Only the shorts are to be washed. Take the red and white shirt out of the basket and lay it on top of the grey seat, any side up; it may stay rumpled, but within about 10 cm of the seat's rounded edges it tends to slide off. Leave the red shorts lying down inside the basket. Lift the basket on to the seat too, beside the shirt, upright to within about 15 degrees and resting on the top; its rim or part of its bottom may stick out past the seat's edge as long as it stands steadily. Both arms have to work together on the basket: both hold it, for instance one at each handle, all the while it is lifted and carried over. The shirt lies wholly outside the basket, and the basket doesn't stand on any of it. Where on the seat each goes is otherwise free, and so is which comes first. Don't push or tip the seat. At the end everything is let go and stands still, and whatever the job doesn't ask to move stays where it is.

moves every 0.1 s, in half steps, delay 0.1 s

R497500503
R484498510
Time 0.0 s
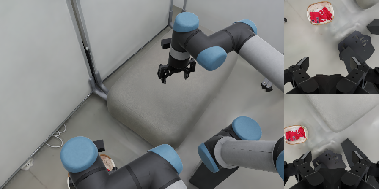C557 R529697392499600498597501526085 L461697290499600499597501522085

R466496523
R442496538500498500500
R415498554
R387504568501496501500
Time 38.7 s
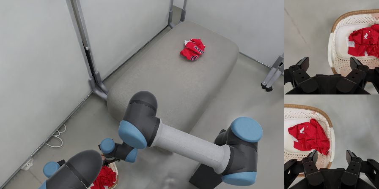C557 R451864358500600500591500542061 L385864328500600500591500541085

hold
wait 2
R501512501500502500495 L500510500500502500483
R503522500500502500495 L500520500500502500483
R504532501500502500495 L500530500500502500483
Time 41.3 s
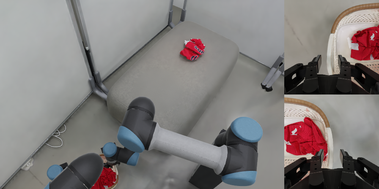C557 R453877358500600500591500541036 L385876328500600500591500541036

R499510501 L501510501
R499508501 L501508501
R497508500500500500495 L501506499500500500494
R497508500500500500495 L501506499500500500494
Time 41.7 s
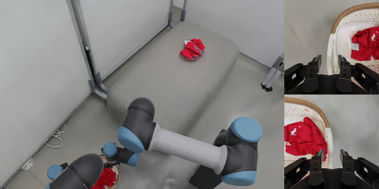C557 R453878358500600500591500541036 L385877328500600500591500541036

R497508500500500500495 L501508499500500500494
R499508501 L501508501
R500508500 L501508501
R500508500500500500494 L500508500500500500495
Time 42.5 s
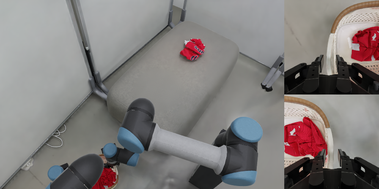C557 R453880358500600500591500541026 L386879327500600500591500541026

R499502501499500501475 L501502501500500500475
R499502501500500500485 L501502501500500500487
R500500500500500500489 L501500499500500500488
R500500500500500500489 L501500499500500500488
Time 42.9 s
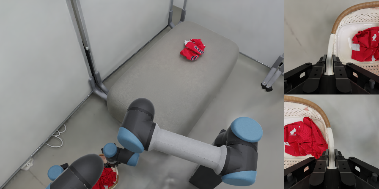C557 R453880358500600500591500541011 L385879328500600500591500541012

R500500500500500500489 L501500499500500500488
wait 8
R500480500 L500480500
R501460501 L500460500
R503426503 L503428503
R503398506 L501398507
R507368516 L507366513
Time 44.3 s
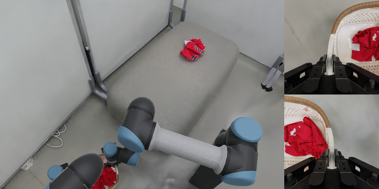C557 R453876358500600500591500541011 L386876327500600500591500541012

R510346524 L511344520
R516330532501498501490 L519328527500498500490
R513364530 L514362523
R516358532 L519358527500496500490
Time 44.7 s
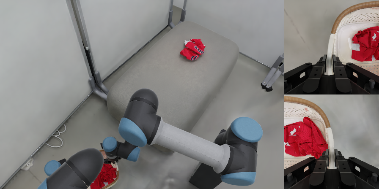C557 R455860360500600500591500542011 L388860329500600500591500541011

R521354538500496500490 L523354531
R526340545 L528340537
R534330556 L538330546501496501490
R529366545 L531366539
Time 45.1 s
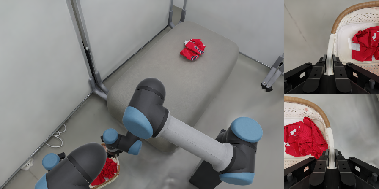C557 R457843364500600500590500543011 L391843332501600499591500543011

R536368552501496501490 L536364546
R544370563 L546368556501496501490
R553364578 L557360570
R564362594501494501490 L571358582500492500490
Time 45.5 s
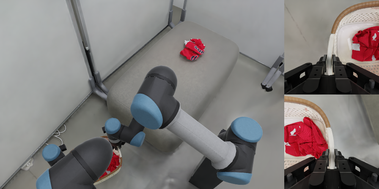C557 R462827370500600500590500544011 L395827337500600500590500544011

R553392578 L557390568500494500490
R557394587500492500490 L564392572500492500490
R564400597500490500490 L571398579500492500490
R573396611500490500490 L582394590500490500490
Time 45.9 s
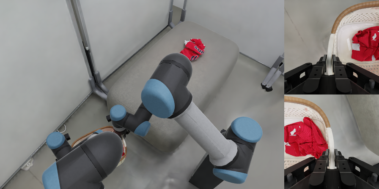C557 R468814380500600500589500546011 L403813346500600500589500546011

R583394621500490500490 L594392601501490501490
R566418596500492500490 L574414582501492501490
R570418600500494500490 L577414584501492501490
R574416604501492501490 L581414589500492500490
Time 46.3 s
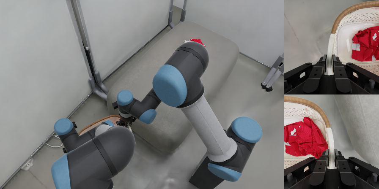C557 R477802394500600499587500550011 L413802357500600500587500550011

R581408614501492501490 L590406600500492500490
R588402624501492501490 L597400610500492500490
R570422597500494500490 L575418586501494501490
R571420601500494500490 L577416590501494501490
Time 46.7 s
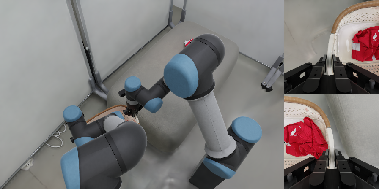C557 R486793407500600499585500553011 L423793368501600499585500552011

R574418604500494500490 L580412593501492501490
R581410614500492500490 L588404601501492501490
R588402624501492501490 L595396611501492501490
R570422597503494500490 L574416587501494501490
